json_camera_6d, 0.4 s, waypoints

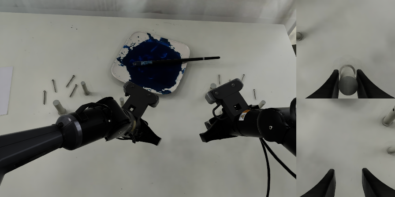R 176 62 646, -27 8 96, 87 -40 28, 32. L -30 79 666, 19 19 96, 86 45 -26, 19. Camera 716, 2 -49 -87
{"right": {"position": [0.176, 0.062, 0.646], "rotation": [-0.404, -0.914, -0.034, 0.875, -0.397, 0.277], "gripper": 0.032}, "left": {"position": [-0.030, 0.079, 0.666], "rotation": [0.480, -0.874, 0.080, 0.857, 0.447, -0.257], "gripper": 0.019}}

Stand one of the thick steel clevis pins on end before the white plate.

{"right": {"position": [0.215, 0.064, 0.652], "rotation": [-0.284, -0.959, -0.004, 0.941, -0.279, 0.190], "gripper": 0.033}, "left": {"position": [0.015, 0.063, 0.687], "rotation": [0.460, -0.884, 0.078, 0.872, 0.433, -0.228], "gripper": 0.006}}
